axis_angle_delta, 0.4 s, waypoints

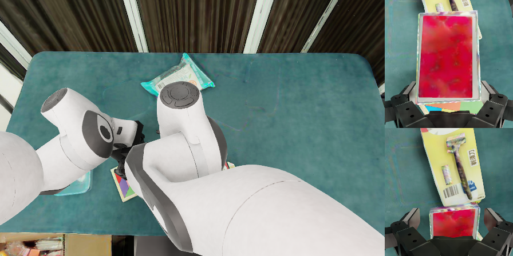R 415 54 145, -6 5 -100, -100 5 7, 85. L 413 168 104, -11 -41 -91, -99 6 9, 78. Camera 203 -8 849, 41 4 -91, 8 -100 -1

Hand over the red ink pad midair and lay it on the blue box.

right position: -1.7 -2.9 4.9; rotation: -0.59 -0.80 -0.08 4.1; gripper: 8.5
left position: -0.8 4.7 0.1; rotation: -0.24 -0.06 0.97 2.3; gripper: 3.8
